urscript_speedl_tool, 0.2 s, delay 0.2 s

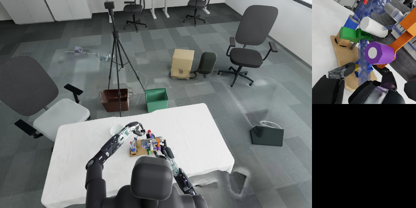R -7 1093 460, -84 22 49, 30 -57 76, 34, tips 17 13 127, 21 77 147, 6 38 86, -11 34 83, -29 33 81. L -101 997 557, 49 87 9, -15 -2 99, 23, tips -34 11 128, -33 68 144, -11 34 84, 6 36 82, 22 39 80. Camera 1186, 0 78 63, 100 0 0

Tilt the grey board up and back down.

speedl(in_tool([-0.050, -0.005, -0.086, -0.02, -0.04, -0.06]), a=5) # right
rq_move(151) # right
set_thumb([0.000, 0.000, 0.000]) # right
set_index([0.000, 0.000, 0.000]) # right
set_middle([0.000, 0.000, 0.000]) # right
set_ring([0.000, 0.000, 0.000]) # right
set_little([0.000, 0.000, 0.000]) # right
speedl(in_tool([-0.009, -0.003, -0.104, 0.00, 0.00, 0.00]), a=5) # left
rq_move(174) # left
set_thumb([0.000, 0.000, 0.000]) # left
set_index([0.000, 0.000, 0.000]) # left
set_middle([0.000, 0.000, 0.000]) # left
set_ring([0.000, 0.000, 0.000]) # left
set_little([0.000, 0.000, 0.000]) # left
